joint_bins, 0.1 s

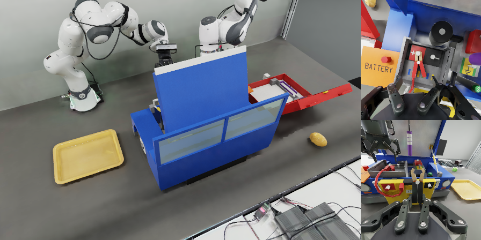R joints 28 38 69 -121 -84 75 138, 224 -35 220, 86 -19 -47, -16 -98 10, 30. L joints 19 26 -71 -111 36 118 -83, 445 111 255, 14 4 -99, 26 -96 0, 85. Camera 1335 -459 1077, -64 29 -71, 41 91 0

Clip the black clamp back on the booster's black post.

140 132 116 124 121 121 141 0 128 128 128 128 128 128 128 255
